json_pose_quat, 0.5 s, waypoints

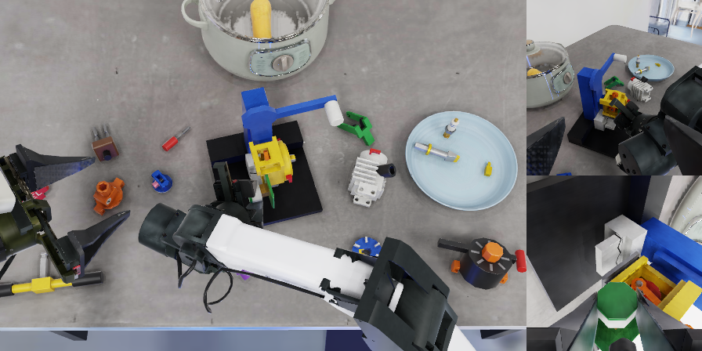R 324 12 94, 71 -36 -61, 69 19 70, 28. L 240 185 316, 53 -79 -33, -83 -56 1, 80. Camera 2 6 878, 41 -1 -91, -2 -100 0
{"right": {"position": [0.324, 0.012, 0.094], "rotation": [0.424, 0.623, 0.644, 0.131], "gripper": 0.028}, "left": {"position": [0.240, 0.185, 0.316], "rotation": [0.277, 0.721, -0.379, 0.510], "gripper": 0.080}}

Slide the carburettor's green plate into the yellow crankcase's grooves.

{"right": {"position": [0.341, 0.018, 0.094], "rotation": [0.424, 0.628, 0.638, 0.138], "gripper": 0.000}, "left": {"rotation": [0.273, 0.720, -0.377, 0.514]}}
